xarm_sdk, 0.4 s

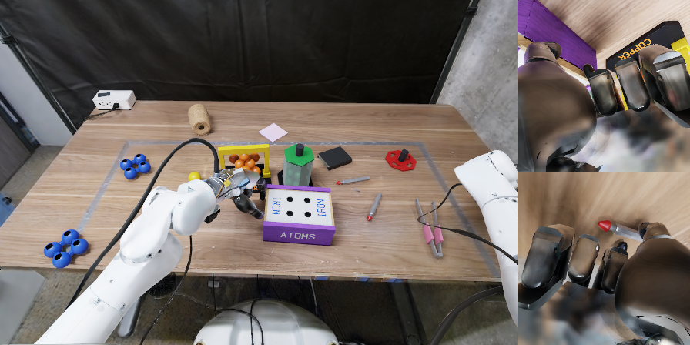R 589 -624 15, 50 -3 -87, 5 100 0, 25, tips -21 -142 240, -20 -179 240, -3 -138 146, 20 -138 142, 36 -148 131. L 443 27 66, -1 -35 -94, 100 -3 0, 38, tips -32 143 230, -32 189 230, -6 148 137, 11 154 131, 27 162 117. Camera 30 23 631, 68 1 -73, 1 -100 -1
right.set_servo_cartesian([588.7, -623.9, 15.4, -179.7, 29.9, 177.1])
right.set_gripper_position(225)
right.move_thumb(-21.3, -142.4, 239.9)
right.move_index(-19.7, -178.5, 240.5)
right.move_middle(-3.1, -138.5, 145.9)
right.move_ring(20.1, -137.6, 141.8)
right.move_little(36.1, -147.8, 130.5)
left.set_servo_cartesian([442.9, 27.5, 66.0, 179.8, 20.3, 88.2])
left.set_gripper_position(333)
left.move_thumb(-31.6, 143.3, 230.3)
left.move_index(-31.6, 188.8, 230.4)
left.move_middle(-6.1, 148.2, 136.8)
left.move_ring(10.7, 154.3, 130.6)
left.move_little(27.2, 162.1, 117.4)

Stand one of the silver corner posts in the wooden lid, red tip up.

right.set_servo_cartesian([589.2, -622.9, 8.6, -179.8, 29.9, 177.1])
right.set_gripper_position(249)
right.move_thumb(-21.0, -143.0, 239.8)
right.move_index(-19.5, -177.7, 240.2)
right.move_middle(-3.0, -138.4, 145.9)
left.set_servo_cartesian([442.9, 27.7, 66.0, 179.9, 20.3, 88.2])
left.set_gripper_position(359)
left.move_thumb(-31.6, 143.4, 230.3)
left.move_index(-31.5, 188.4, 230.3)
left.move_middle(-6.0, 148.2, 136.8)
left.move_ring(10.7, 154.4, 130.5)
